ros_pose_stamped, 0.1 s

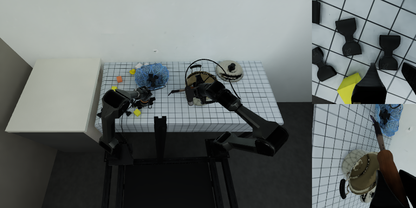R 257 -157 279, 56 17 -81, 78 21 59, 30. L 304 129 20, 20 8 -98, 34 -94 -1, 50. Camera -197 43 1008, 46 1 -89, -3 -100 -2
right_pose: {position: {x: 0.2574, y: -0.1575, z: 0.2787}, orientation: {x: 0.577, y: 0.756, z: 0.250, w: 0.180}}
right_gripper: {position: 0.0297}
left_pose: {position: {x: 0.3040, y: 0.1289, z: 0.0195}, orientation: {x: -0.979, y: -0.173, z: -0.107, w: 0.023}}
left_gripper: {position: 0.0501}

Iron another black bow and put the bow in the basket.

right_pose: {position: {x: 0.2573, y: -0.1575, z: 0.2786}, orientation: {x: 0.577, y: 0.757, z: 0.250, w: 0.180}}
right_gripper: {position: 0.0000}
left_pose: {position: {x: 0.3040, y: 0.1310, z: 0.0138}, orientation: {x: -0.979, y: -0.175, z: -0.103, w: 0.025}}
left_gripper: {position: 0.0505}
